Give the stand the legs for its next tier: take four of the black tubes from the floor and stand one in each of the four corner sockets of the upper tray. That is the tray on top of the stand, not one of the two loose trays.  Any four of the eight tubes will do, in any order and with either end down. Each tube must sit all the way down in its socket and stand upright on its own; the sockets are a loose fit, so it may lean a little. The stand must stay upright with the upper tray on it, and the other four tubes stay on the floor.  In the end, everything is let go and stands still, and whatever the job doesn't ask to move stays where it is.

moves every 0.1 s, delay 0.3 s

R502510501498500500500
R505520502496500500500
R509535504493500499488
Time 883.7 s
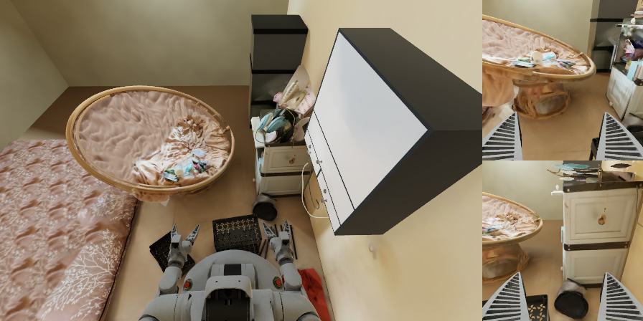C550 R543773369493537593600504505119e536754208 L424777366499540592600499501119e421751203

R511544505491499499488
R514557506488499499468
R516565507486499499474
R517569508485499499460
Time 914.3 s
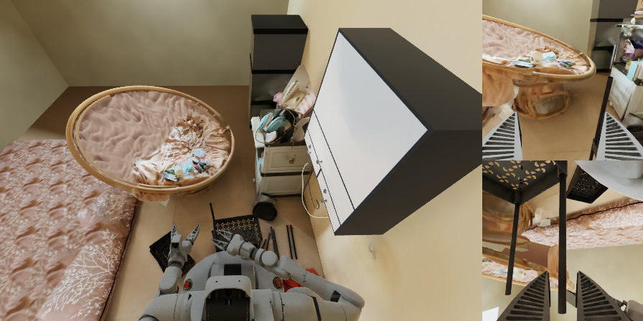C550 R461788354417530548450499414042e600751261 L424777366499540592600499501119e421751203

R517498491
R532498496494504502500
R543501500488508503500
R549506514481515504500
R550510525475520506500e511477495
R548511532475523508500e501496490
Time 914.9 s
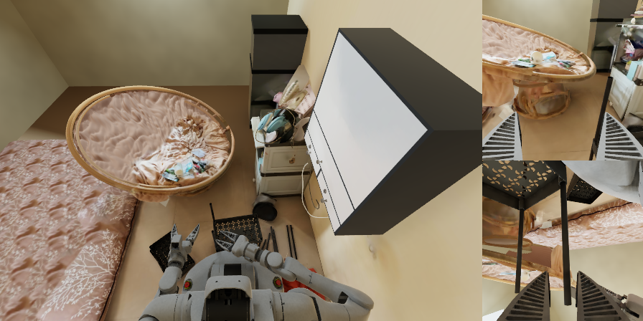C550 R472786354419532550445490417042e605744260 L424777366499540592600499501119e421751203

R547520528473524509500
R546521530475526511500
R547518533477527512500e485525487
R547520530479528514500e481530483
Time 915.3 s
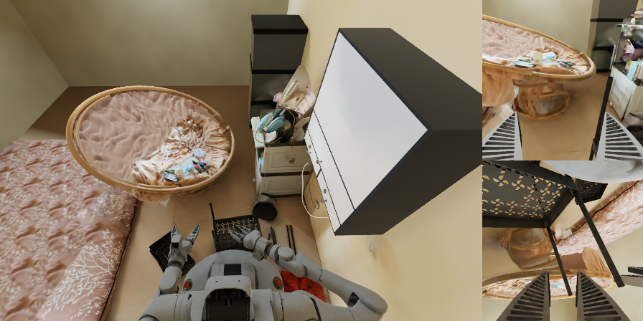C550 R491790366432544559426457448042e608738258 L424777366499540592600499501119e421751203

R547523525479529515500
R548528520480530516495
R549529519482530517495
R549535511482530517493
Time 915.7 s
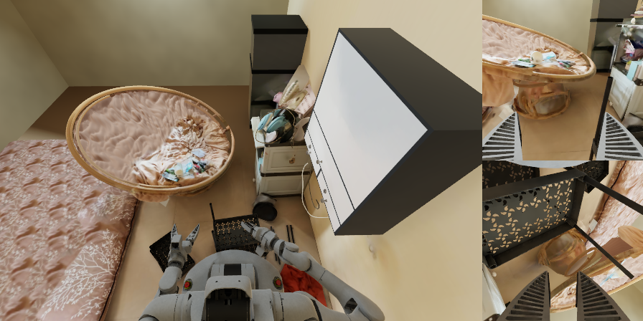C550 R509799376448554566425434495042e603745253 L424777366499540592600499501119e421751203

R549538507482530517500
R548541501483529517494
R548543499484530517500
R548545496484530517495
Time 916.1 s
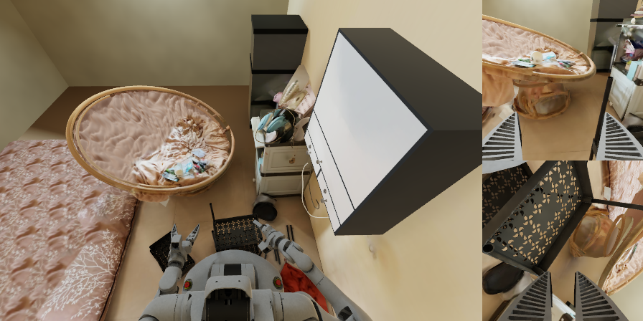C550 R526813380462562568449424541034e595753246 L424777366499540592600499501119e421751203

R547545495484530517500
R547546495485531516500
R546545496486532515500
R546543498487533515500
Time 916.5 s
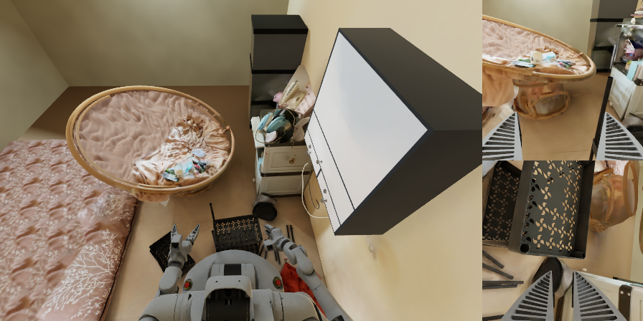C550 R542830378473571565490430571027e585760241 L424777366499540592600499501119e421751203

R545542499487534515500
R544542498487535515500
R543541498488535515500
R541541496488535515500
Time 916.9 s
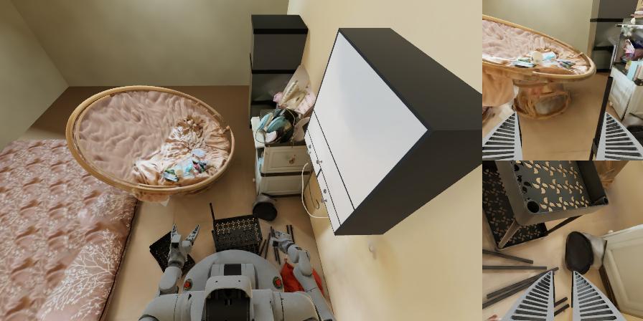C550 R558849376485579559536449578027e573768242 L424777366499540592600499501119e421751203

R539541494488536515500
R537542492488536514500
R535543491488536514500e479507545
R533546491489535513500
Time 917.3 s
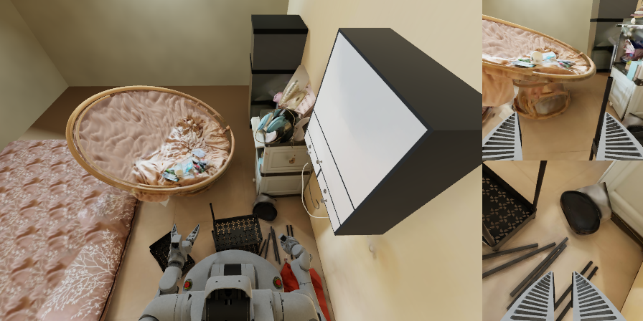C550 R574866373495587549578473557027e560774252 L424777366499540592600499501119e421751203

R532550490490534511500
R521549493492526508500
R511547496494518506500
R506537501497510504500
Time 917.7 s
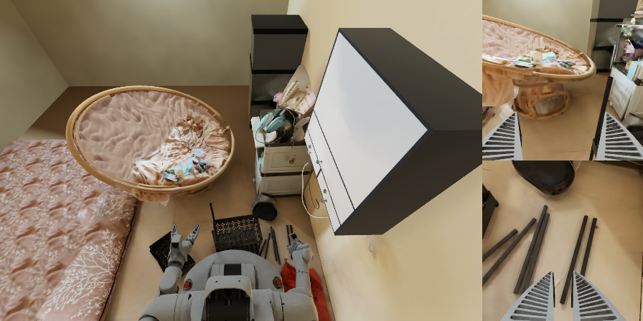C550 R589888368500594534599496512027e552775271 L424777366499540592600499501119e421751203

R504529503499506502500
R503519505501503501500
R502512504
R503505503
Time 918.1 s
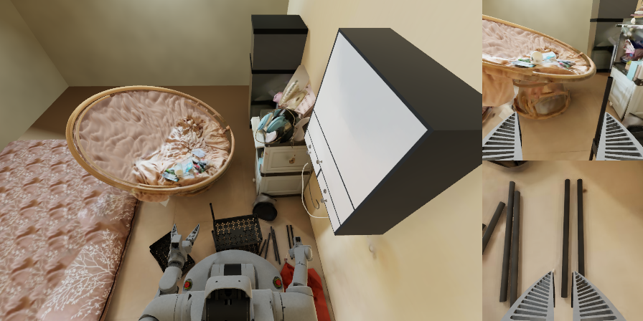C550 R592902366500596529600500499027e550774284 L424777366499540592600499501119e421751203

R504500502
R504498502
R504499502
R504499501
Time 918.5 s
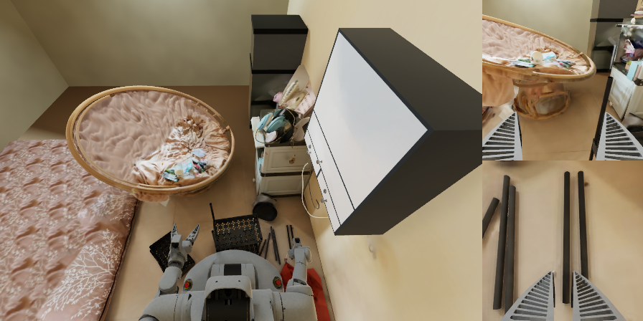C550 R591905367499596530600501499027e550773288 L424777366499540592600499501119e421751203

R504499501
R503499501
R502499501
hold
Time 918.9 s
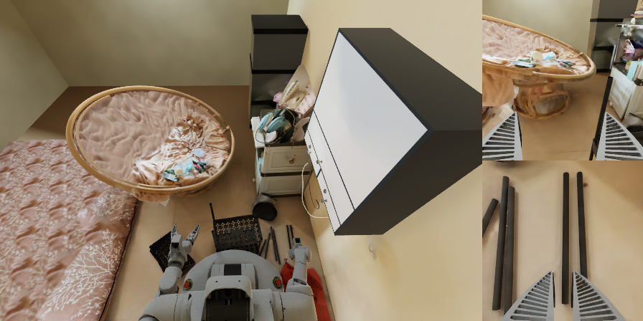C550 R592905367500595530600501498027e551773288 L424777366499540592600499501119e421751203

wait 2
R500504500
R500508500
R500511500
R501512501
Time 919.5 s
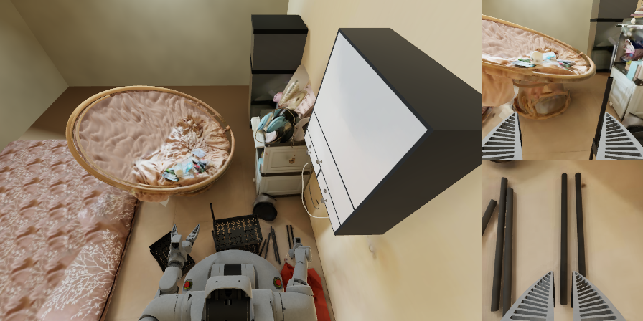C550 R592905367500595530600501498027e551772289 L424777366499540592600499501119e421751203

R500510501
R500507502
R500505501
R500504501
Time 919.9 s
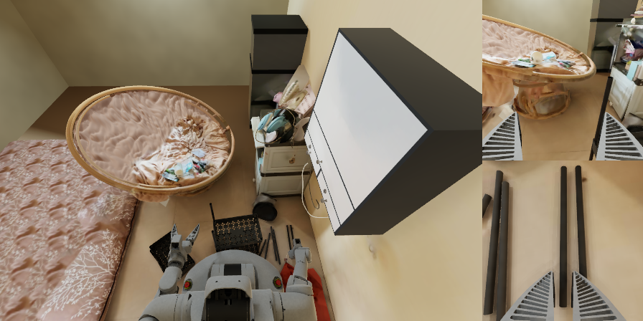C550 R592910367500595530600501498027e552771293 L424777366499540592600499501119e421751203

R500501501500501500473
R500499501500501500473
R499499499499500500490
R498501496499500500490
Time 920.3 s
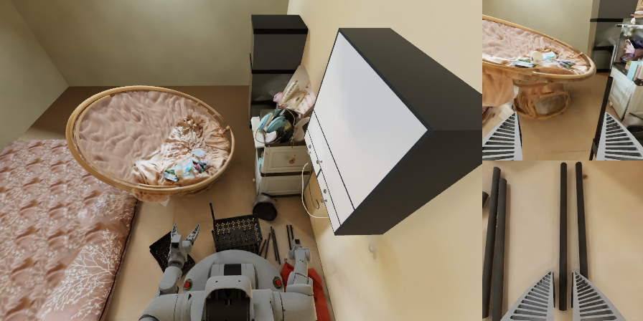C550 R593911367500595530600501498011e553770295 L424777366499540592600499501119e421751203

R498502496499500500490
R498502496
R498503495
R498502496
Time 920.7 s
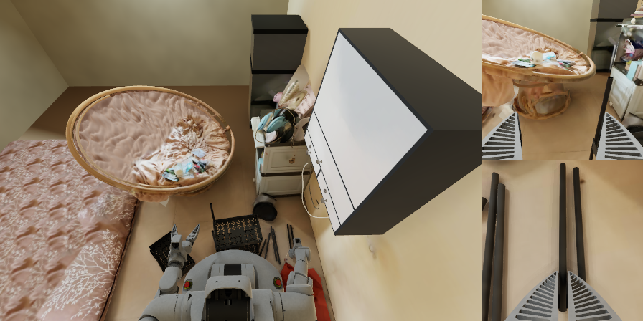C550 R593910369500595531600500497011e553770296 L424777366499540592600499501119e421751203

R499501498
hold
hold
R500494500
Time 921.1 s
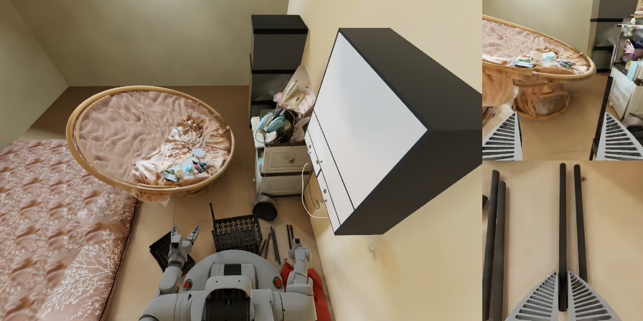C550 R593910368500595530600501497011e552770295 L424777366499540592600499501119e421751203

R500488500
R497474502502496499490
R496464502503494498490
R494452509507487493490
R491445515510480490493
